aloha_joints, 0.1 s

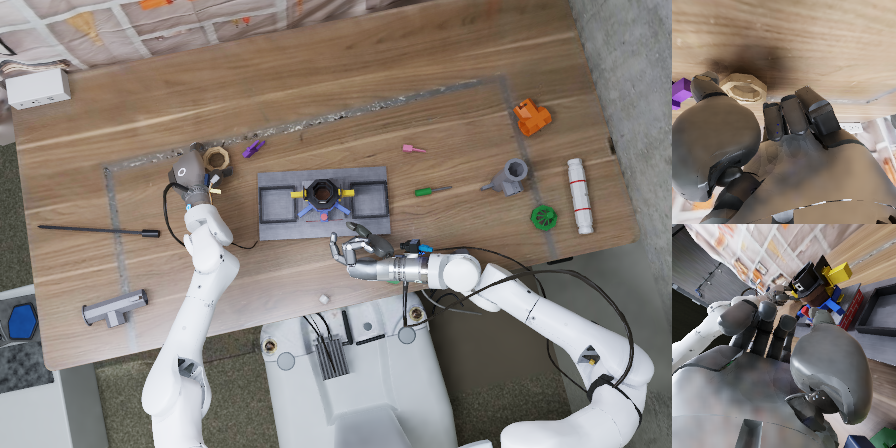R joints -40 -63 -51 -112 -152 -10 -24, 478 -33 112, 92 39 -8, 39 -92 1, 29, tips -49 -140 239, -46 -178 238, -11 -127 172, 11 -127 167, 23 -134 139. L joints 16 30 55 -70 12 41 4, 722 236 14, 18 -19 -97, 74 67 0, 77, tips -84 122 219, -85 217 219, -32 148 127, -13 151 125, 2 166 111. Camera 290 20 1384, 16 -3 -99, -21 -98 0
[0.285, 0.524, 0.954, -1.223, 0.215, 0.710, 0.067, 0.82, -0.084, 0.122, 0.219, -0.085, 0.217, 0.219, -0.032, 0.148, 0.127, -0.013, 0.151, 0.125, 0.002, 0.166, 0.111, -0.703, -1.106, -0.898, -1.963, -2.652, -0.168, -0.416, 0.30, -0.049, -0.140, 0.239, -0.046, -0.178, 0.238, -0.011, -0.127, 0.172, 0.011, -0.127, 0.167, 0.023, -0.134, 0.139]

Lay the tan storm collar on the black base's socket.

[0.287, 0.518, 0.952, -1.210, 0.212, 0.700, 0.074, 0.80, -0.084, 0.122, 0.219, -0.086, 0.218, 0.218, -0.032, 0.148, 0.127, -0.013, 0.151, 0.125, 0.002, 0.166, 0.111, -0.703, -1.106, -0.898, -1.963, -2.652, -0.168, -0.416, 0.32, -0.049, -0.140, 0.239, -0.046, -0.177, 0.238, -0.011, -0.127, 0.172, 0.011, -0.127, 0.167, 0.023, -0.134, 0.139]
